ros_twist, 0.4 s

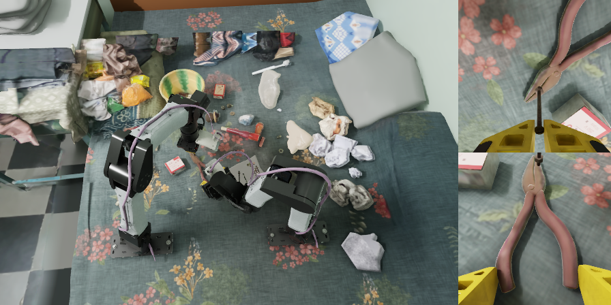R 222 18 15, 64 46 -61, 58 -81 1, 61. L 319 79 86, -1 1 -100, -95 30 1, 6. Camera -169 -22 981, 45 -3 -89, -7 -100 -1

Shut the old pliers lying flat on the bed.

right_twist: {linear: {x: 0.000, y: 0.000, z: 0.000}, angular: {x: 0.00, y: 0.00, z: 0.00}}
right_gripper: {position: 0.055}
left_twist: {linear: {x: 0.000, y: 0.000, z: 0.000}, angular: {x: 0.00, y: 0.00, z: 0.00}}
left_gripper: {position: 0.003}
